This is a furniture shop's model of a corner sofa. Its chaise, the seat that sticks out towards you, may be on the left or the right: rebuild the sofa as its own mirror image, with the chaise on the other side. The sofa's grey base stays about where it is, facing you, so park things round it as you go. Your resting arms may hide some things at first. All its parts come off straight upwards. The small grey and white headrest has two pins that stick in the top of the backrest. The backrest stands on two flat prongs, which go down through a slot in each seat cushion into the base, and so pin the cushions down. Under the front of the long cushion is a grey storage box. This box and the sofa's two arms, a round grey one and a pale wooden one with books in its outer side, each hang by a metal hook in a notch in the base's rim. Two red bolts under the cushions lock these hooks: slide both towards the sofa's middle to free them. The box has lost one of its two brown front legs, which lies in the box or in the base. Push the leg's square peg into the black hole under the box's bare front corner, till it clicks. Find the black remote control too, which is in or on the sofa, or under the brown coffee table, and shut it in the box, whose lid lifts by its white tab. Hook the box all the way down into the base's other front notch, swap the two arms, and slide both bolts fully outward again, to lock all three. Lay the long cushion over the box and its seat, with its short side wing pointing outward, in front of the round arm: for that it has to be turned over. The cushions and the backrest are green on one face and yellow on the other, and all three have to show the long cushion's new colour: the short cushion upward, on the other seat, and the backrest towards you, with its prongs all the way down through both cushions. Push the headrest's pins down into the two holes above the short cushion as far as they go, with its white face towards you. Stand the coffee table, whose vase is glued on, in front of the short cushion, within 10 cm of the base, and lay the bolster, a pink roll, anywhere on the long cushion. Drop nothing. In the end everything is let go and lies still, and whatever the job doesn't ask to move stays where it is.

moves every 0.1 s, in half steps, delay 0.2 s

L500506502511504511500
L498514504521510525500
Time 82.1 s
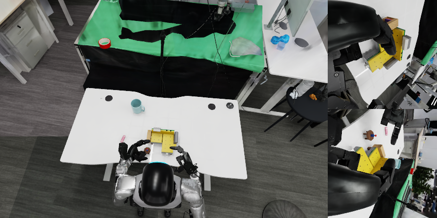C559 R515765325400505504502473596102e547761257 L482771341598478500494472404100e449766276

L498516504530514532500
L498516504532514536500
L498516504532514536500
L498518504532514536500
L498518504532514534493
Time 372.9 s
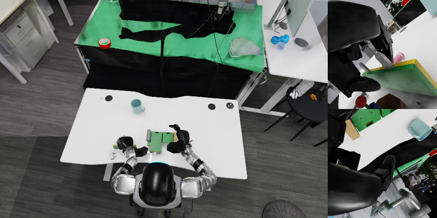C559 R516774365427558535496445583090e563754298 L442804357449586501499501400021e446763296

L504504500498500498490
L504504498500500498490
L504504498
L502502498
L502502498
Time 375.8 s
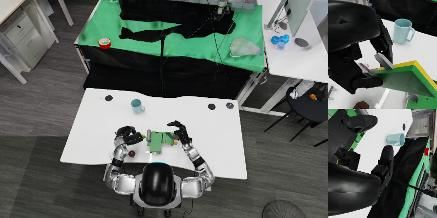C559 R512757366404513523522488597040e561755299 L462776361540591496487501401014e439759298

L543456516499506454490
L543458516499506454490
L545456517499506454490
L545456517499506454490
L547458515497508454490
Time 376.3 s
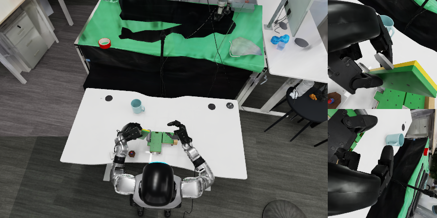C559 R512757366404513523521487597040e561755299 L473768363569572491483504402014e444760302

L545458515497508454490
L545458515499508454490
L543460516499508454490
L529470512500504470490
L525472511501504474490
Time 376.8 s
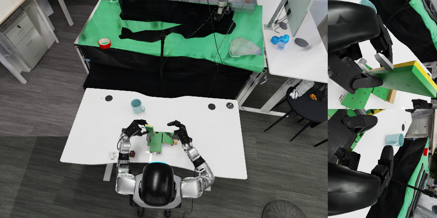C559 R512757366404513523521487597040e561755299 L484760366589543485480508402014e451761306

L525472509501504474490
L527470511500506472490
L519476509503504480490
L516478507503504484490
L516478505503504486490
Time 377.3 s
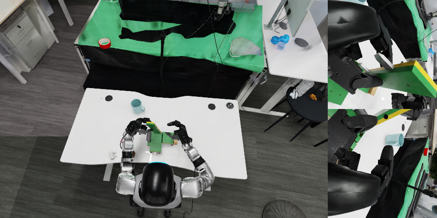C559 R512757366404513523521487597040e561755299 L489756368596523482479510403014e456761308

L518478507503504486490
L516478507501504486490
L516478505501504486490
L516478505503504486490
L512482503503504490490
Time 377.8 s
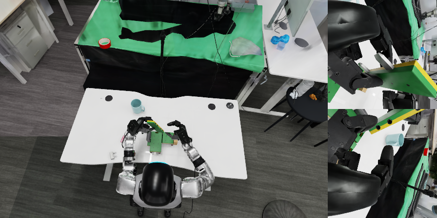C559 R512757366404513523521487597040e561755299 L492754369597512480479512403014e459761309

L508486504504504496490
L506488502
L506488502
L506488502
L506488502
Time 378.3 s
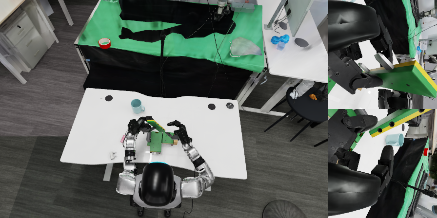C559 R512757366404513523521487597040e561755299 L493753369598507480479512403014e460761310

L504490502
L504494500
hold
hold
hold
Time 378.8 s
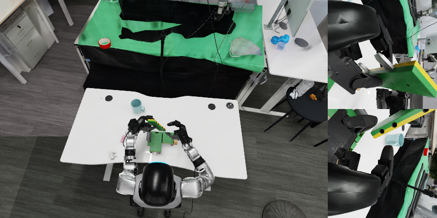C559 R512757366404513523521487597040e561755299 L494752369597508478477514404014e460760310

hold
R486506503
R474510505500502502500
R480512507
R486514509
R484514509
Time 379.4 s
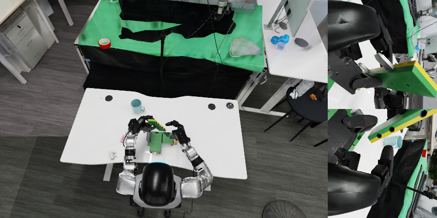C559 R509757366403511522521488597040e559756300 L494752369597508478477514404014e460760310

R482514507
R488512505
R490510505
R488510505
R486510505
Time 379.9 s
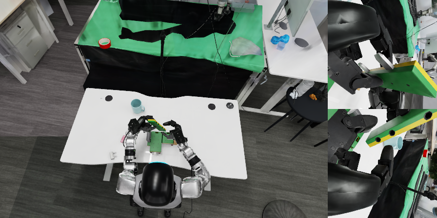C559 R506759368403511523522488597040e557757301 L494752369597508478477514404014e460760310

R486510505
R490508505
R496508502500502498462
R498506502500502498462
R500504500500502498476
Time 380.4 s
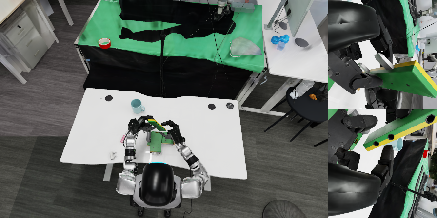C559 R503760368403511523522488597034e555758302 L494752369597508478477514404014e460760310

R500504500500502498490
R500504500500502498490
R500504500500500498490
hold
hold
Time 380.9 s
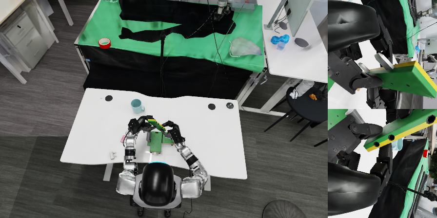C559 R503760369404511524522488597014e554758302 L494752370597508479478514403014e460760310

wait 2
L500500500500500500527
L500500500500500500527
L500500500500500500519
R500496500 L498502502500498500514
R500496500 L498502502500498500510
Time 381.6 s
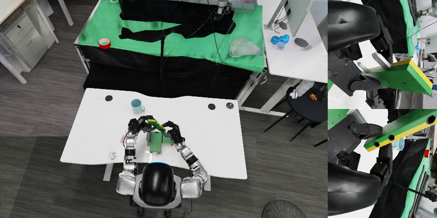C559 R503761369404513524522488597014e554758302 L494752369597508478477514404023e460760310

R500496502 L498500502500498500508
R500496502 L500500500500498500507
L500502500500498500506
L500502500500500500505
L478508505498500500505
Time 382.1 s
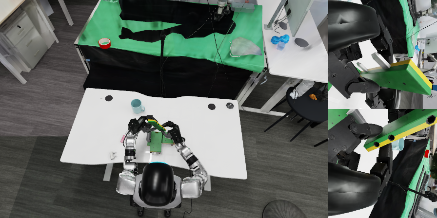C559 R503761369404512523522488597014e554758302 L494751369597508479478514404030e459760310

L457510512498500500505
L439524515498502500505
L435536514496502498505
L448536509494502498505
L466540504494502500505
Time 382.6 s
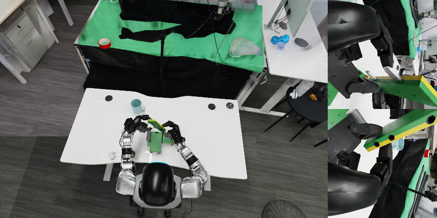C559 R503761369404512524522488597014e554758302 L486755371597508479478513403030e456759312

L478546499494502500505
R518504503497504488490 L486534499496500500505
R539508508495506476490 L492514498500500500505
R549512517490506463490
R550516527488504459490 L496498500
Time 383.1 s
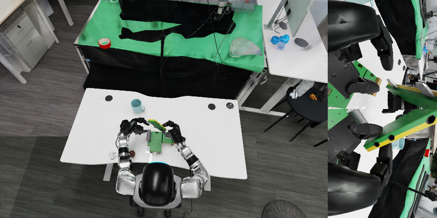C559 R505761369404516524522487597014e555757303 L480764372597507477477508403031e453758313

R542520532486502459490 L496498500
R540532536484502457490 L496498500
R536540534481502455490
R534538532481502453490
R529540524481500453490
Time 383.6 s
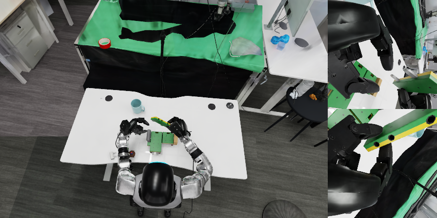C559 R513763376414545523520487597014e559749310 L480764372597508477477508403031e453758313

R527540520481500453490
R519540513483498455490
R515540509483498453490
R512540501483498453490
R512536499485500453490
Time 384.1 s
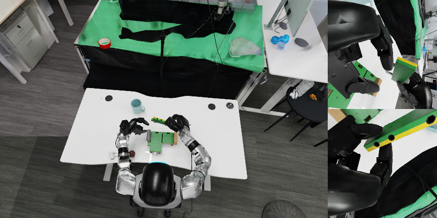C559 R516770380432572514513493599014e555741318 L480763372597508477477509403031e453757313

R510536491487500455490
R509534487488500459490
R509526489492500466490
R512514497495502478490
R514512501499504486490
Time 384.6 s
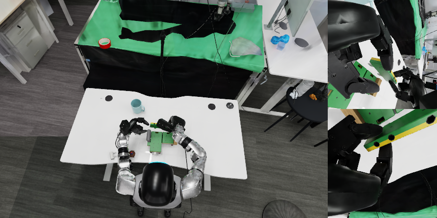C559 R515776378456590503507500600014e549738323 L480763372597508477477509403031e453757313

R514512503499504490490
R510514503499502490490
R512518503499504490490
R510518503501502490490
R510512503502502492490
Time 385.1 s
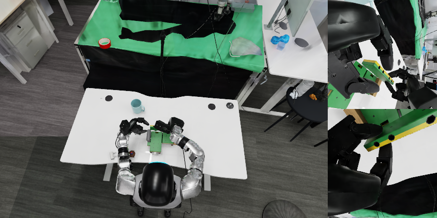C559 R515779377463593500506503600014e547738323 L480763372597508477477509403031e453757313

R512508503502504494490
R514504505502504494490
R512502505502504496490
R512502505502504496490
R512500505
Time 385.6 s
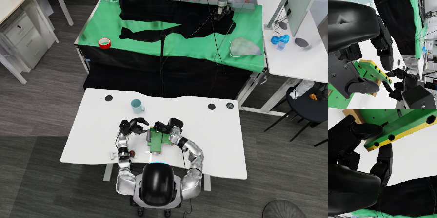C559 R515782377466594499506503600014e546738323 L480763372597508477477509403031e453757313

R510500503
R506500502
R506500502
hold
hold
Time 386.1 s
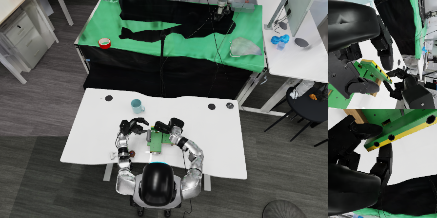C559 R516782377467594500507502600014e546738323 L480763372597508477477509403031e453757313

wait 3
R502504498
R504508496
R502506496
R498500498
R494498498
R496498498
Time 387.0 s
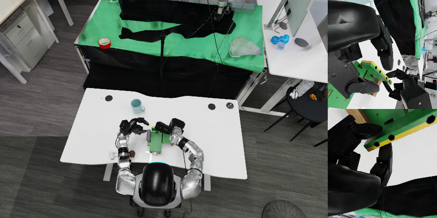C559 R517783377468595500508503600014e546739323 L480763372597508477477509403031e453757313

R496498498
R496498498
hold
R498510500
R498520500
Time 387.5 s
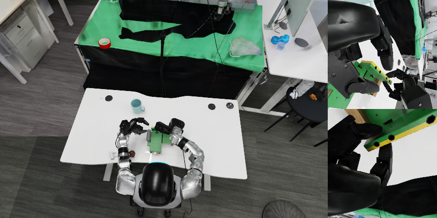C559 R517782377467595500507502600014e546739323 L480763372597508477477509403031e453757313

R498526502
R500526502
R500516502
R500516502
R498516500
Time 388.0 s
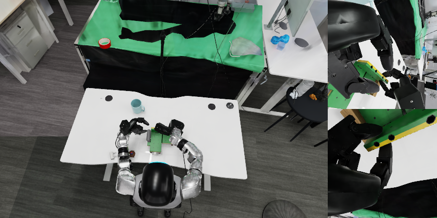C559 R516787377467594500508502600014e545741322 L480763372597508477477509403031e453757313

R500518500
R500512500
R500514498
R500516496498500498490
R500516496
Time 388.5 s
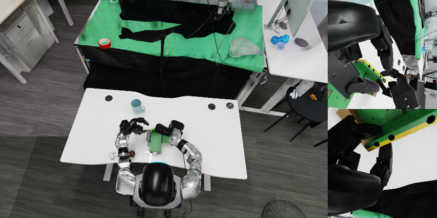C559 R517789377467594501508502600014e544742322 L480763372597508477477509403031e453757313

R500512496
R500510496
R500508496
R500506496
R500504496
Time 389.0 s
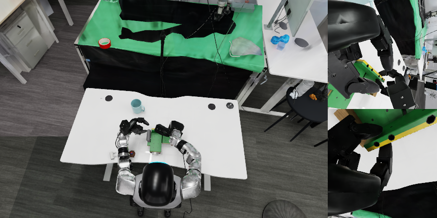C559 R517791377467595501508502600014e543743322 L480763372597508477477509403031e453757313

R500506496
R500506496
R500504496
R500504496
R500504496
R500504496
R500504496
R500504496
R500504496
R500504496498500500540
R500504496498500500540
R500502498498500502533
R496492506502500502523
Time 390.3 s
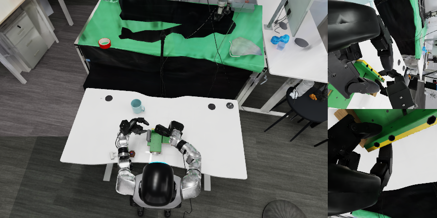C559 R517792376468595500508503600022e543743322 L480763372597508477477509403031e453757313

R496490508502500502516
R498490508502500502512
R498494504502500502509
R498496502502500502507
R500498502502500500506
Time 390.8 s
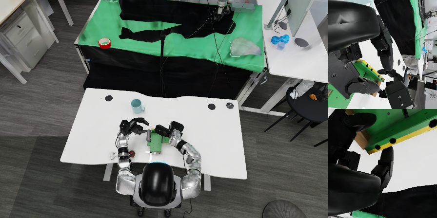C559 R516792376468595499508504600044e543743322 L480763372597508477477509403031e453757313

R502500500500500500506
R502500500500500500506
R496488504504498500506 L484512493498496508500
R492478506506496502505 L467522484497490516500
R492470506506496502505 L448534475497486524509
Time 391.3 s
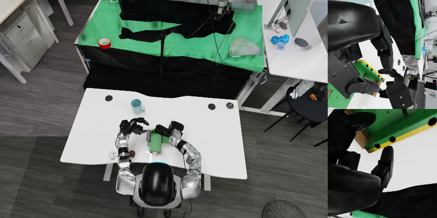C559 R516792377467595500508503600046e543743322 L480764372597508477477509403031e452758312

R496470506504498500505 L442536473498484530509
R496476502502498500505 L453528479499486526508
R502478498498502500505 L451528479499486526513
R506478496496504498505 L445534475498484528512
R506480496496504498505 L447532477497484526510
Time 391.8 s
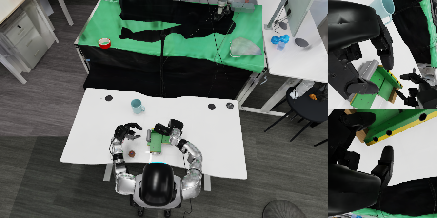C559 R515787378467594502505500600046e544741322 L470770366596523486484503401034e448761305

R502488498496504500505 L447532477497482526514
R502494498498502500505 L441536475498482528513
R500496500500502500505 L443532477497484526511
R500498500500500500505 L443532477499484526515
R500498502500500500505 L438536473500482528513
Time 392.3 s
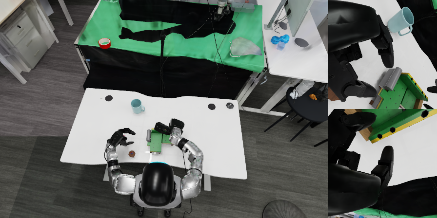C559 R516784377468595501508502600046e546740323 L457778360590543496496498400045e443762296

R500498502500500500505 L443532475499482526511
R500498502500500500505 L441532475500482528515
R500498500500500500505 L434534474498482530513
R500500500500500500505 L440532473498484528511
R500500500500500500505 L438534473498484528509
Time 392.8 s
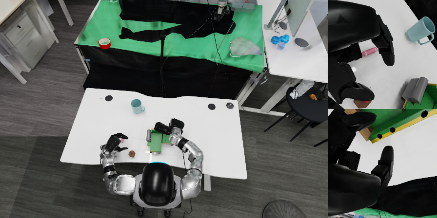C559 R516784377468595500508502600046e546740323 L446786355581559505508497400056e440762289

R500500502500500500505 L432540470498482530508
R500500500500500500505 L436536472498482528506
R500500500500500500505 L442534473497482526506
R500498500500500500505 L446530475497484524505
R500500500500500500505 L446528475497486522505
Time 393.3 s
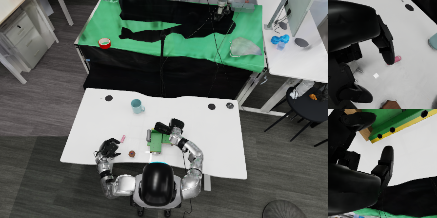C559 R516784377468595500508502600046e545740323 L435793349566574511519498402061e438761284

R500500500500500500505 L453524477497488518505
R500500500502500500505 L463518480497490514505
R500500500500500500505 L469516482497492512500
R502500500500500500505 L471514484497492510500
R504502500500502500505 L471514484497492510500
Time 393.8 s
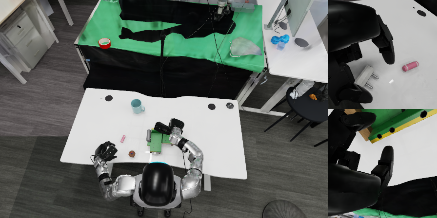C559 R516783377468595500507502600046e545740323 L428797346556582515526500404062e437761281

R502502500500502500505 L471514484497492510500
R502502500500500500505 L471512482497492510500
R500502500500500500505 L471512482497492510500
R500502500500500500505 L473512484496494508500
R500502500500500500505 L479508487498494506500
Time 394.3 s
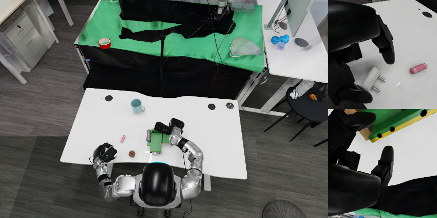C559 R516783377467595501508502600046e546740323 L425799345551585516529500404062e437760281

R500502500500500500505 L483506487498496504500
R500500500500500500505 L485504491
R500500500500500500505 L487504491
R498500500500500500505 L487504489
R498500500500500500505 L487504489
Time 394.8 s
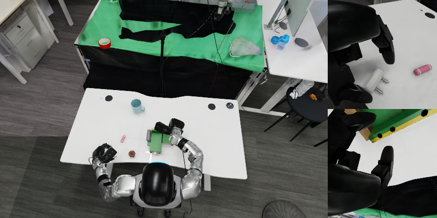C559 R516783377468595501508502600046e546740323 L423800344549586516530501405062e437760280

R500500500500500500505 L490502493
R502498500500500500505 L494500496
R502498500500500500505 L496502496
R500498500500500500505
R498500500500500500505
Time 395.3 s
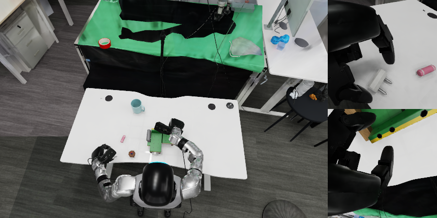C559 R516784377468595501508502600046e545740323 L422800343548586517531501405062e436760280

R498500500500500500505
R498500500500500500505
R500500500500500500505
R502500500500500500505
R500500500500500500505 L500512500
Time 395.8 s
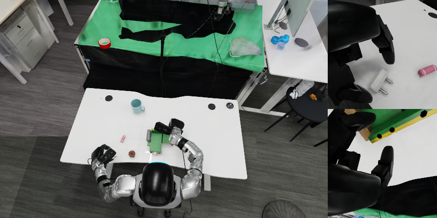C559 R516783377467595501508502600046e545740323 L422801343548586516531501405062e436760280

R500500500500500500505 L500524500
R500500500500500500505 L500528500
R500500500500500500505 L502522500
R500500500500500500505 L504518500
R500500500500500500505 L504516500
R500500500500500500505 L504516500
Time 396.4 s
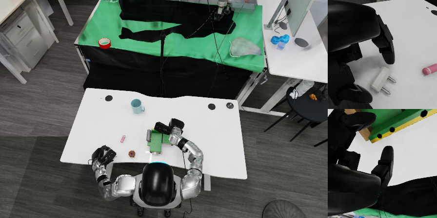C559 R516783377468595501508502600046e545740323 L421805342547586517532501405062e436760282

R500500500500500500505 L504518500
R500500500500500500505 L504518502
R500500500500500500505 L504514502
R500500500500500500505 L504508500500502500460
R500500500500500500505 L504502500500502500460
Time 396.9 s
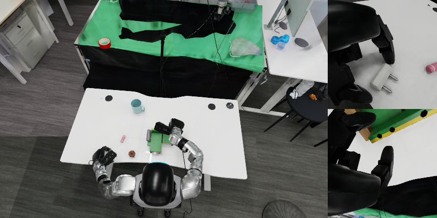C559 R516783377468595501508502600046e545740323 L421808342547586517532501405062e436760284

R500500500500500500505 L504500502500502500460
R500500500500500500505 L504500502500502500460
R500500500500500500505 L504500502500502500460
R500500500500500500505 L502500502500502500460
R500500500500500500505
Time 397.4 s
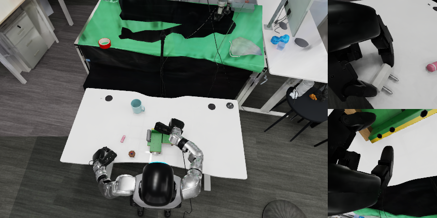C559 R516783377468595501508502600046e545740323 L421809342547587517532501405045e436760284

R500500500500500500505
R500500500500500500505
R500500500500500500505
R513486487504494502505 L502492502502502500490
R525472475510488501505 L502482504504502502490
R537472452514482505505 L502478506506504502490
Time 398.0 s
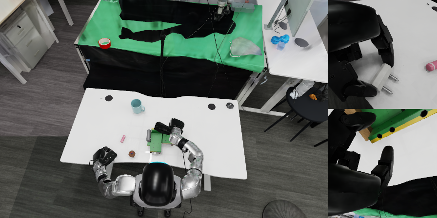C559 R517783377468595501508502600046e547740322 L422809342547587516531501405045e436760284

R522482435515474509505 L500478508508502502490
R518486429515470511505 L500480506506502502490
R512494429515470513505 L500476500
R512500429515470513505 L500472498500500502490
R512506429513472513505 L498468496498498502490
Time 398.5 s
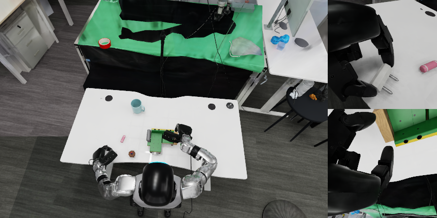C559 R527781365465594504495494600046e563739313 L422805343546587518528505404045e436760282

R501500454511480511505 L500476500
R503502454509480512505 L504480504504504506490
R515506443509478514505 L510482505511512513490
R526512428509476514505 L514482505515518517490
R516504435509474516505 L523478511519524523490
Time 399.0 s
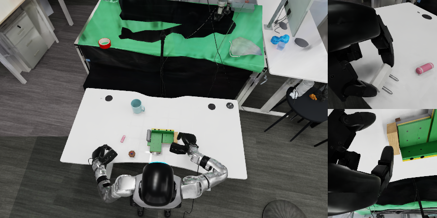C559 R532783352459591504480487597046e574738300 L423800343544588517526506404045e436760279

R515498441509474514505 L529474514524528527490
R510500461505484510505 L537472516524530531490
R505502480500494506505 L541470516526530531490
R498502492498500504505 L547468519526530531490
R502504492496502502505 L551468519526530531490
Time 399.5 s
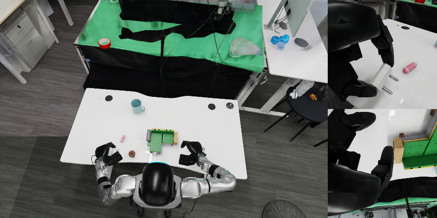C559 R537784341452588503467479592046e579732289 L428796345531592523505523403044e436759277

R502506494496502500505 L555466521524530531490
R502506492496502500505 L559466519524530531490
R502504494496502500505 L563468520526530529490
R502502496498500502505 L565468522526528529490
R502502498498500500505 L569468524526528529490
